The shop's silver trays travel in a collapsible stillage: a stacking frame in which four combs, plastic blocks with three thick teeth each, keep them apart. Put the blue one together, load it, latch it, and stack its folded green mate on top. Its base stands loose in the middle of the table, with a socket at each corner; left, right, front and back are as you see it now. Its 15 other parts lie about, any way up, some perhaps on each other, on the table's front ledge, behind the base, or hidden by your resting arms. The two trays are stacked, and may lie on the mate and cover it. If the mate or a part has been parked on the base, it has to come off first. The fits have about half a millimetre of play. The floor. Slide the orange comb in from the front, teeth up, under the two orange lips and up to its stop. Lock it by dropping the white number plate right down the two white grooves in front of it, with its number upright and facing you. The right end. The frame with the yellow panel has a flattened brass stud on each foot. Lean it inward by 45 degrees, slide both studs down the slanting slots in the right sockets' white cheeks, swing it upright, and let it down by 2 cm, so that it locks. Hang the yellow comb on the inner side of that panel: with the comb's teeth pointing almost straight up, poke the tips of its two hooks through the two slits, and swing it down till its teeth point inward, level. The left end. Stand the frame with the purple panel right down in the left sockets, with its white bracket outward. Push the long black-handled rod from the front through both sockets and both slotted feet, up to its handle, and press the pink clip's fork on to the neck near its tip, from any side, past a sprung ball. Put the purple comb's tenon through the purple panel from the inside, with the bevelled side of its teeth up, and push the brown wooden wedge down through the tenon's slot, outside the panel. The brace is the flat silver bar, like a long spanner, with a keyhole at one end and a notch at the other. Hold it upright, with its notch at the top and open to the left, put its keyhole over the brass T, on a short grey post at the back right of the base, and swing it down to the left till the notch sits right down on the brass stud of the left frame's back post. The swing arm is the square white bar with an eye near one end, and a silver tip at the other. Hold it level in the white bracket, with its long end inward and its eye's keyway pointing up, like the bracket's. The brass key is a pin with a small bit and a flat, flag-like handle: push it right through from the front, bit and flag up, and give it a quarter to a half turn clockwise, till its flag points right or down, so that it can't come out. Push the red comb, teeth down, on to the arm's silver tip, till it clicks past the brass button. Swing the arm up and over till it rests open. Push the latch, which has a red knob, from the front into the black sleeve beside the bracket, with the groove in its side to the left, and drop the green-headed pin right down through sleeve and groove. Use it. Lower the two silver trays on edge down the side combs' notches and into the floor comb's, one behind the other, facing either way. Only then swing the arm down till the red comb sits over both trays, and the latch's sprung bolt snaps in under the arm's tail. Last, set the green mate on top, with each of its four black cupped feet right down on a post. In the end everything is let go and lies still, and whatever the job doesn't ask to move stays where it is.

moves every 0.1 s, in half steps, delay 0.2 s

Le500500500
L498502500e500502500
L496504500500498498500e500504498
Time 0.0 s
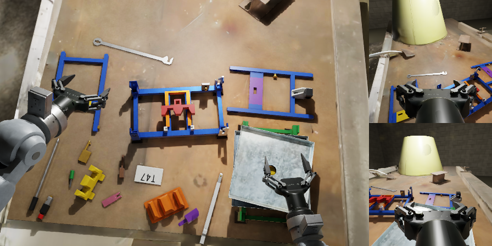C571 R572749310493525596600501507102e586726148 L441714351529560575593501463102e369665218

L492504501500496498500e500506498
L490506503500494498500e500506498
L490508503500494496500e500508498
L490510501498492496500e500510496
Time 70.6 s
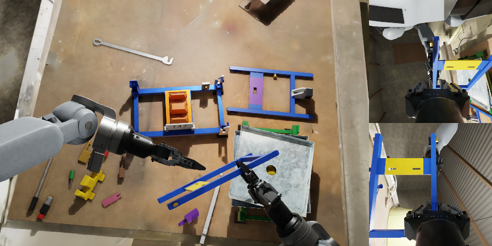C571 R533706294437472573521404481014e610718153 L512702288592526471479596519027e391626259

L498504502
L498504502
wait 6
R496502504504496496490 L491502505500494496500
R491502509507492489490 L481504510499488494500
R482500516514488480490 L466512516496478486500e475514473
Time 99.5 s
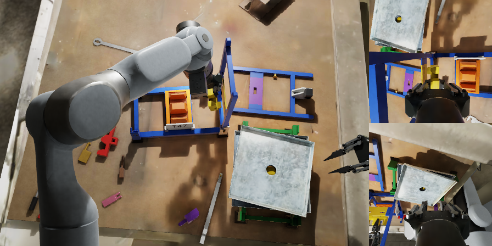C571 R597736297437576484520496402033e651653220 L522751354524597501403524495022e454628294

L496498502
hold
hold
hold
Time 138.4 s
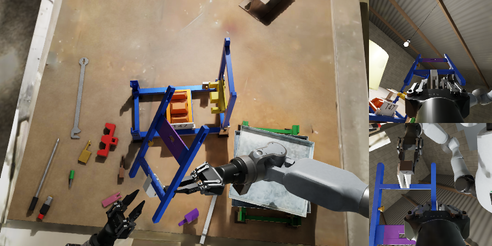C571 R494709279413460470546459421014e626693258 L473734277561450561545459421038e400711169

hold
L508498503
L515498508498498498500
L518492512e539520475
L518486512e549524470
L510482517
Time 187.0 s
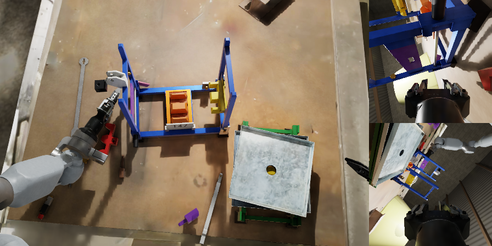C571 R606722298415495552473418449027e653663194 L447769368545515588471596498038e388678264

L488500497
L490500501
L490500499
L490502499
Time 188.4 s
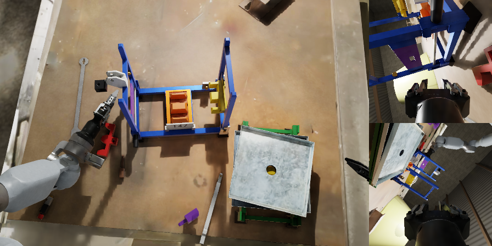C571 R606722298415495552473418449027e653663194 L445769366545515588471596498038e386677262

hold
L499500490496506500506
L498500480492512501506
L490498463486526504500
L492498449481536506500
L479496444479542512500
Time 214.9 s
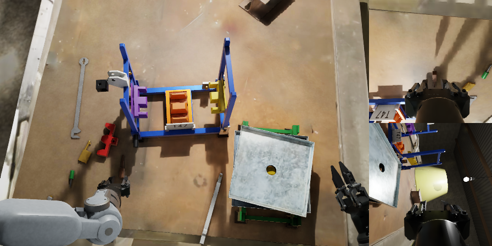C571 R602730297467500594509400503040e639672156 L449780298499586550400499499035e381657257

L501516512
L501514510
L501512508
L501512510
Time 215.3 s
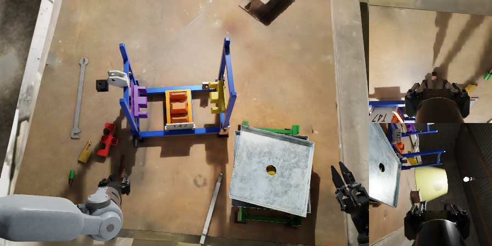C571 R602730297467500594509400503040e639672156 L449783300499586550400499499035e383658260

L501512510
L501512510
L501508506
L502502504
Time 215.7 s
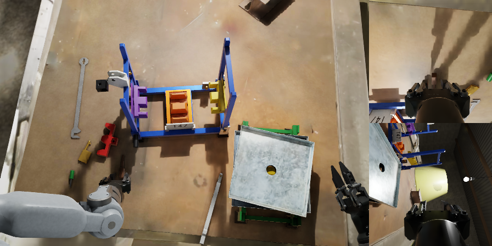C571 R602730297467500594509400503040e639672156 L449786301499586550400499499035e384659262

hold
hold
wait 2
L502500500500500500465
L500500500500500500465
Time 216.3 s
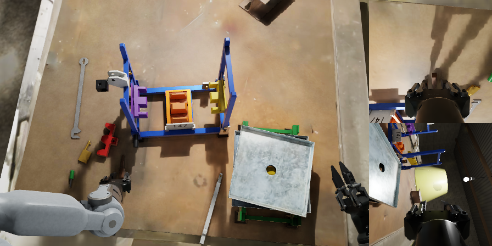C571 R602730297467500594509400503040e639672156 L449786302499586550400499499035e385659263

L500500500500500500476
L500500500500500500487
L500500500500500500487
L500500500500500500487
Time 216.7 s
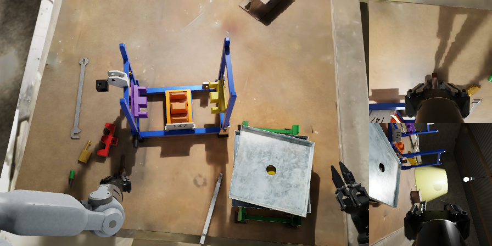C571 R602730297467500594509400503040e639672156 L449786302499586550400499499013e384659262

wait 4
L500484500
L500468500
L502456500498498498490
L502452500498494498490
L503460510494484499490
L506474517489476495490
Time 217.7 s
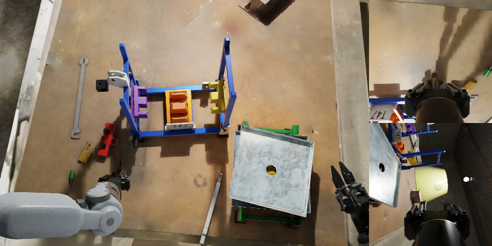C571 R602730297467500594509400503040e639672156 L449780302498587550400499497013e382656259

L506470538485466492490
L501466544479456488490
L505456558480454484490
L500458554478452480490
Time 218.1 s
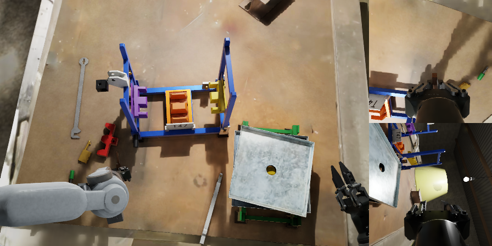C571 R602730297467500594509400503040e639672156 L449775304492593537403502475013e383654259

L498460555477454478490
L494460555479454476490
L487458548479456472490
L483456542476458471490
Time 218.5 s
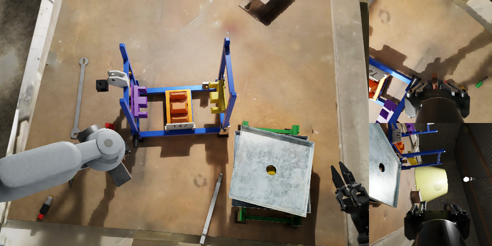C571 R602730297467500594509400503040e639672156 L451767312498599516419508443013e383652259

L476450535474460469490
L469442532474460467490
L465442528474462469490
L467444528474464469490
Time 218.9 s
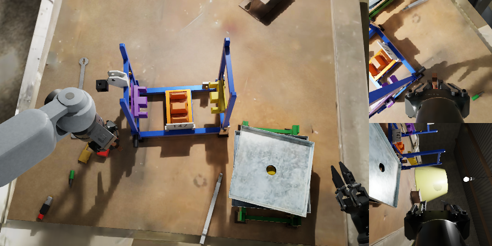C571 R602730297467500594509400503040e639672156 L449758317519598498441510420013e380652255

L478454535478466470490
L483464542483466472490
L498474549487466471490
L507480560491468471490
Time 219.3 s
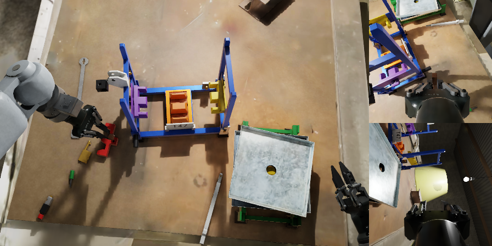C571 R602730297467500594509400503040e639672156 L446747322544589488466504406013e379653252

L521480576492466467490
L527480592494464462490e520508538
L521474592496472462490e525512543
L510470585496478462490
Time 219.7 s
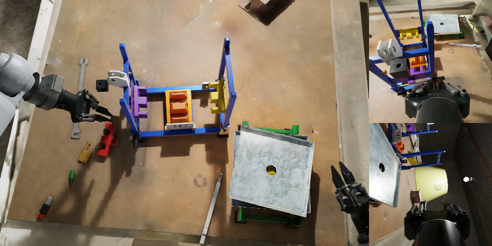C571 R602730297467500594509400503040e639672156 L451741335567574495491502400013e381656256

L504470570498486468490
L496476555499492476490
L504492532501496488490
L510510513
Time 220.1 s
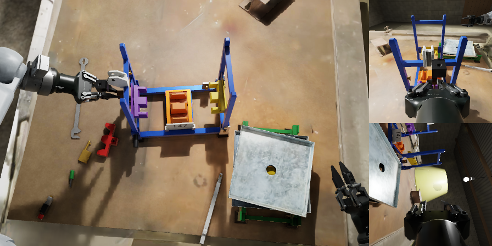C571 R602730297467500594509400503040e639672156 L455734350584554503504499400013e386659264

L514510500
L514508498
L508504499
L504502498
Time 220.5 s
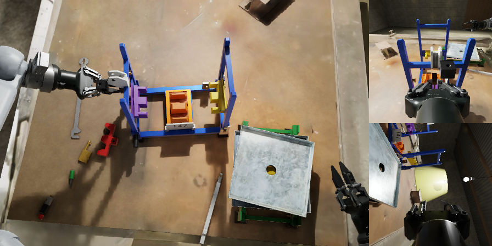C571 R602730297467500594509400503040e639672156 L456735353586551505506500400013e388661267

hold
hold
hold
hold
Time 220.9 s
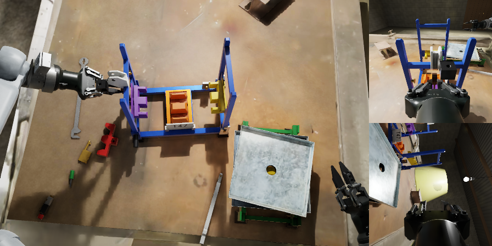C571 R602730297467500594509400503040e639672156 L457735353586551504505500400013e388661267

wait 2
L500506500
L500512500
L500516500
L502514500498498498490
L504514500
L502514500
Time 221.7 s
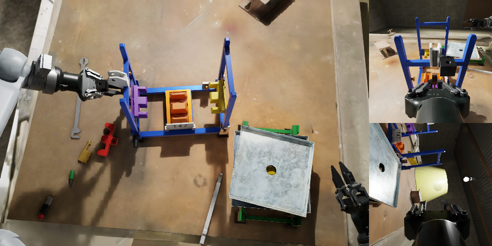C571 R602730297467500594509400503040e639672156 L457737352586551504505500400013e388662267

L502508500
hold
hold
hold
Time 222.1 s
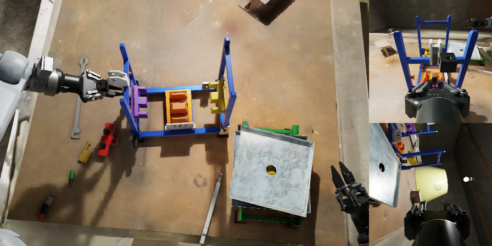C571 R602730297467500594509400503040e639672156 L457739352586550505506499400014e389663268

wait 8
L502500500
L502508500
L502514500
L500516500
L500514500
L502516500
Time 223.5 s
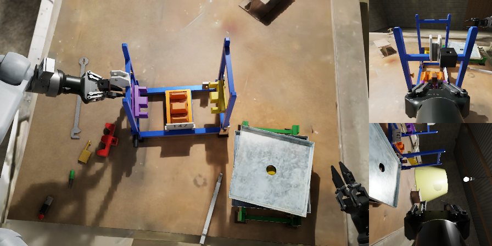C571 R602730297467500594509400503040e639672156 L458741352586550505506499400014e389664268

L502518500
L500518500
L500518500
L500512500
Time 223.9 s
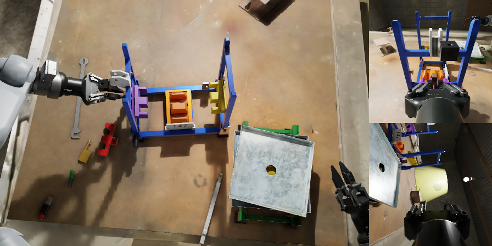C571 R602730297467500594509400503040e639672156 L458744352586550505506499400014e390665269

L502510500
L500512500
L500512500
L502512500
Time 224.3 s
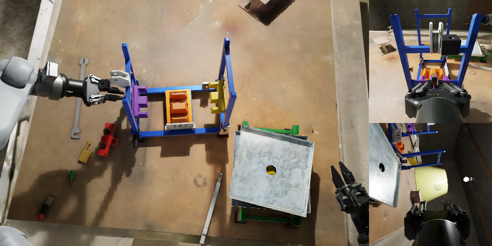C571 R602730297467500594509400503040e639672156 L458747352586550505506499400014e390666270

L502514500
L500512500
L500508500
L500504498
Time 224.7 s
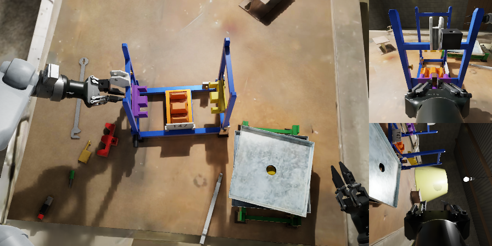C571 R602730297467500594509400503040e639672156 L458749352586550505506499400014e391667270

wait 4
L498504498
L498506500
L498508500
L500510498
L500510498
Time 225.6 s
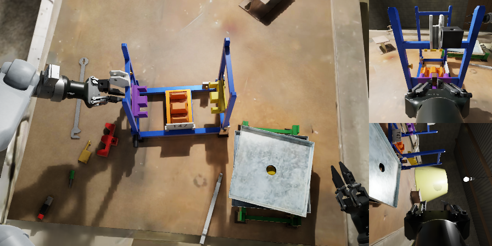C571 R602730297467500594509400503040e639672156 L458749352586550505506499400014e391668271

L500508500
L498508500
L498508498
L498508498
L498508498
L498508498
L498508498
L498508498
L498508498
L498508498
L498508498
L498508498
L498508498500500502520
L498508498500500502520
L498506498500500500516
L500500502500500500505
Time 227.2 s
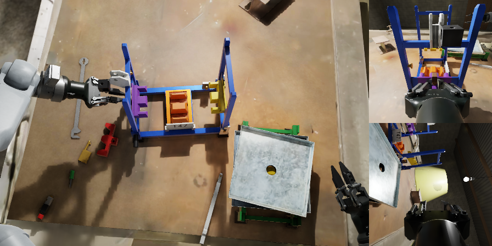C571 R602730297467500594509400503041e639672156 L458750353586550505506500400016e391668271

hold
L500496504
L498496504
L484488502
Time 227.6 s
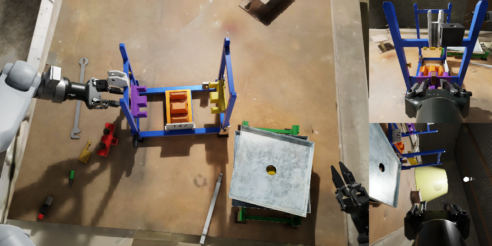C571 R602730297467500594509400503041e639672156 L458751352586551504505499400032e392668271

L472482499
L456474501
L448470502
L456474505
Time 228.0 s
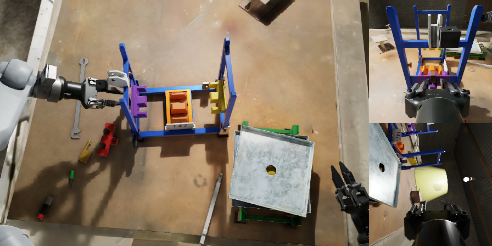C571 R602730297467500594509400503041e639672156 L455749351586551503505499400032e391667270

L470480505
L486488502
L494494503
L498498502
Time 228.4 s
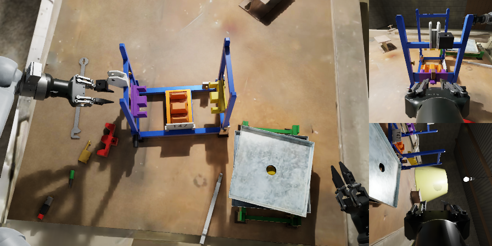C571 R602730297467500594509400503041e639672156 L448745351586551504505499400032e390666269

L498498502
hold
hold
hold
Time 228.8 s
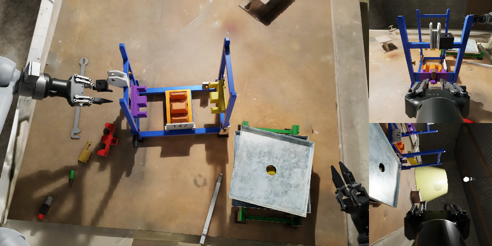C571 R602730297467500594509400503041e639672156 L447745352586551504506499400032e389666269

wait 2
L494504503500494500500
L489510505498488502500
L475522509491474507500
L470528516489466509500
L464536516487458512500
L460542521483452514500
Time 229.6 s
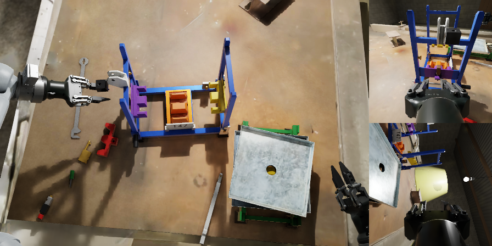C571 R602730297467500594509400503041e639672156 L443748355583554515520497402032e386665264

L460544519483450514500
L462542518485450514500
L462542517483450512500
L462542518483450512500
